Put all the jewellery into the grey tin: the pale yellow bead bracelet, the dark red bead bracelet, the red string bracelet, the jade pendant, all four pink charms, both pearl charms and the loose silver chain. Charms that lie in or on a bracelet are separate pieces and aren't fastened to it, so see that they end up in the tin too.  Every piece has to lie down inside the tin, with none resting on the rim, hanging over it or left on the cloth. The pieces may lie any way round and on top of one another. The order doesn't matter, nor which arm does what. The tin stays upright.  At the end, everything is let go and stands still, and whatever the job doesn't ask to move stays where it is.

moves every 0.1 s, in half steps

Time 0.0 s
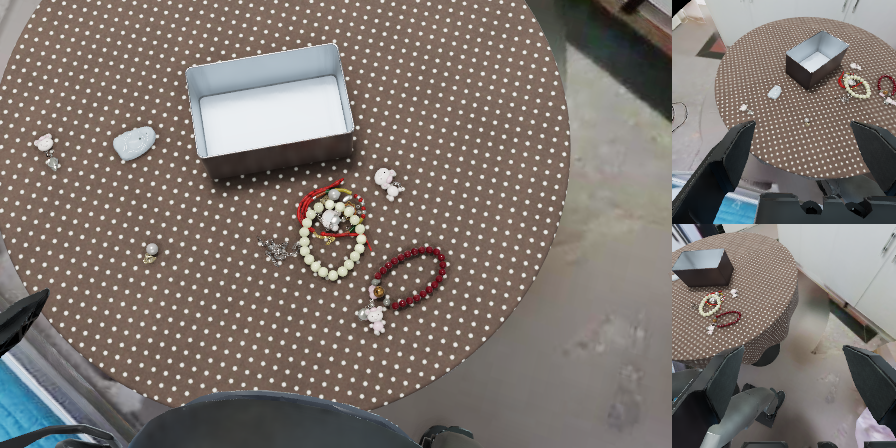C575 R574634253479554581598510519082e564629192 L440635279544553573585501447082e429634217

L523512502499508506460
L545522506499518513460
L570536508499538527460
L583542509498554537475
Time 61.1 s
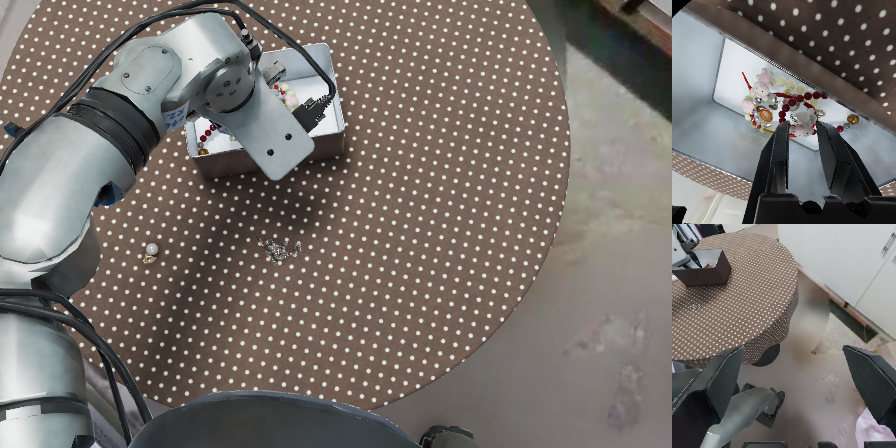C575 R574634253479554581598510519082e564629192 L480672321508599511421513439021e456613278

L498494508502500499510
L500492507502500499507
L499492506
L502492506
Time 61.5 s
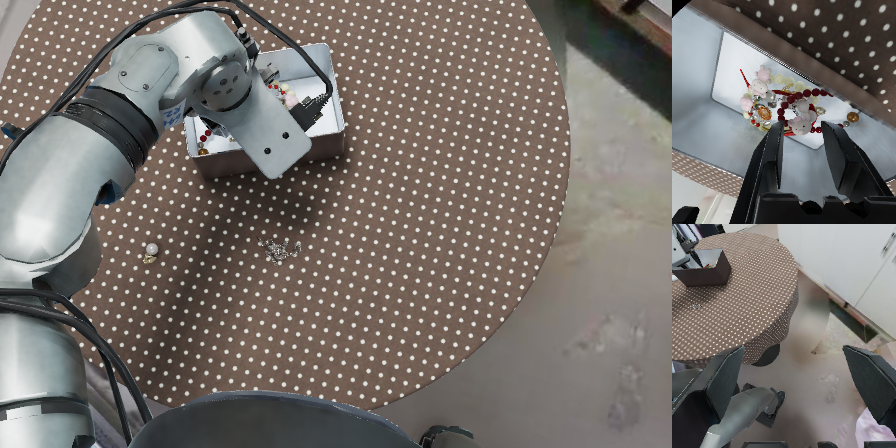C575 R574634253479554581598510519082e564629192 L479672321508599511421513440030e456613278

L503494505
L502496503
hold
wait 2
L501474502
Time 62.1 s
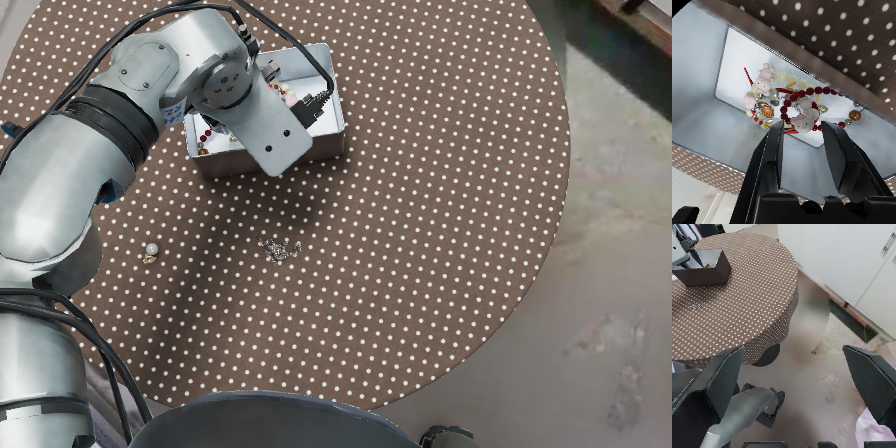C575 R574634253479554581598510519082e564629192 L479671322508599512421513440030e456612278

L500452500
L504416492
L511392483494500499500
L527416439490502499514
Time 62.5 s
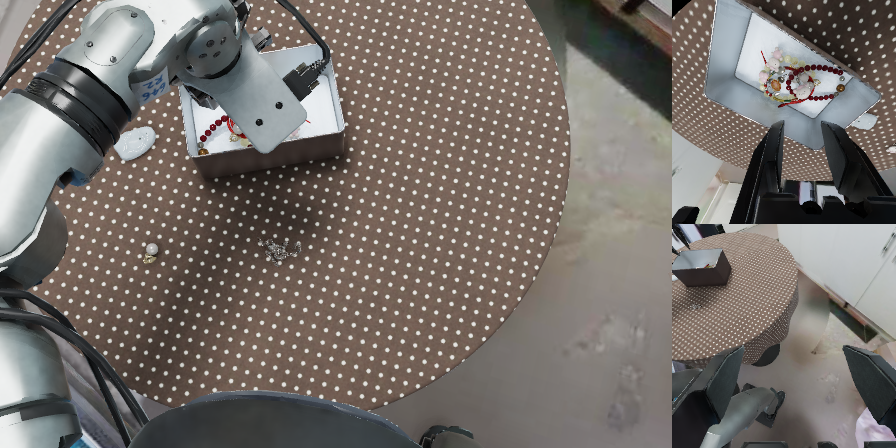C575 R574634253479554581598510519082e564629192 L479655321507599512422513439032e452606278

L539452397486504500514
L548502367482506502508
L554530361481508501500
L544558379484506501500
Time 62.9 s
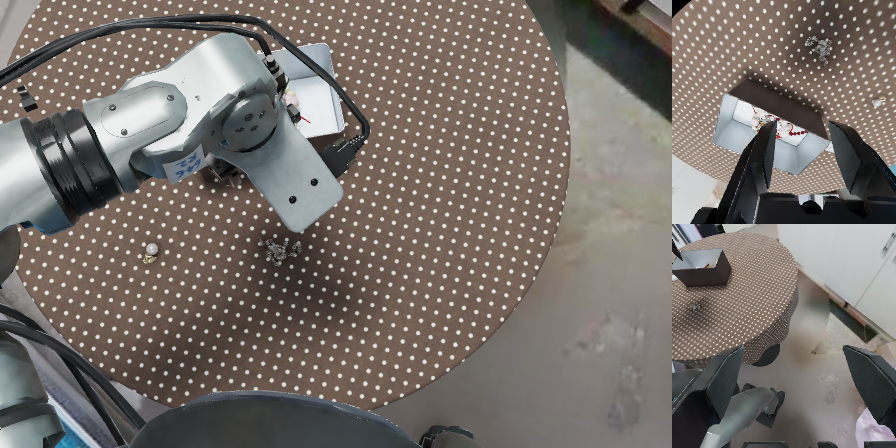C575 R574634253479554581598510519082e564629192 L486655301506600503420507441043e447604276

L532572397487502502500
L521576431494500502500e512526504
L512574461498500501500e514526503
L501562480
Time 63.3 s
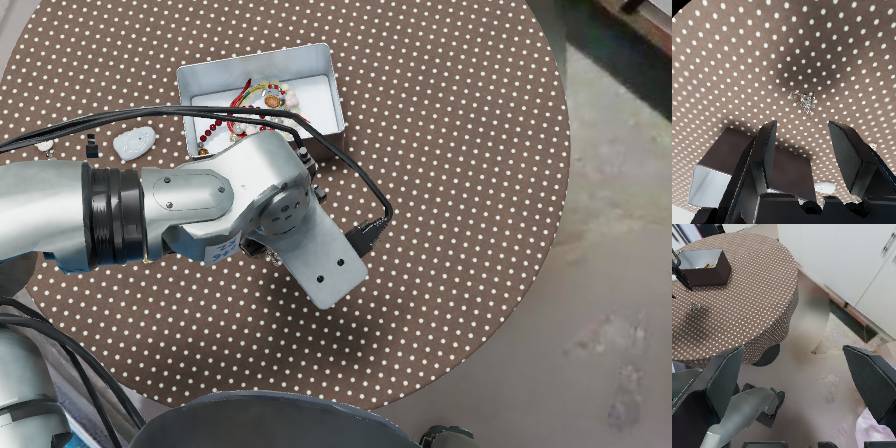C575 R574634253479554581598510519082e564629192 L490667289506600499419504441043e448609276

L499550488
L499528498
L499514498
L501506497
